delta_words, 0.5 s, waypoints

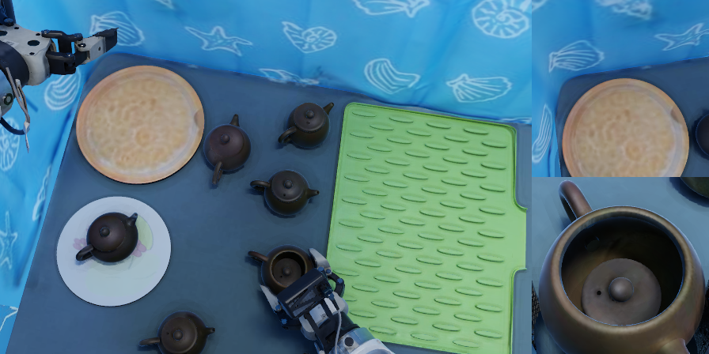R 33 890 124, -55 34 76, 81 0 58, 87. L -240 585 380, 30 50 81, 95 -5 -32, 120. Camera 920, 0 95 30, 100 0 0

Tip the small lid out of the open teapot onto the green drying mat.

R right 5 up 42 away 2 tipright 1 close 27 L right 0 tipaway 0
